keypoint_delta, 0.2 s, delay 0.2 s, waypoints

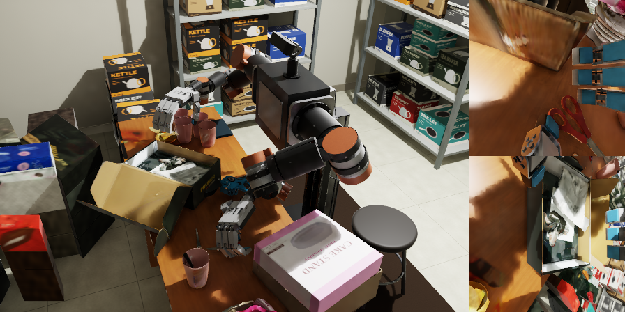R -243 1054 1811, 0 99 -16, 87 7 49, 126, tips -101 -37 149, -153 -186 136, -124 -205 134, -97 -224 130. L 12 1247 1211, 42 89 -17, -10 -13 -99, 41, tips -100 64 137, -106 126 140, -71 128 132, -43 141 126. Camera 1305, 0 56 83, 100 0 0

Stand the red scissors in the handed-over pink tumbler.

R500500501496500498504501502t499500500i501501500m501501500r500500500 L450487526567438481589427468t500500500i500500500m500500500r500500500
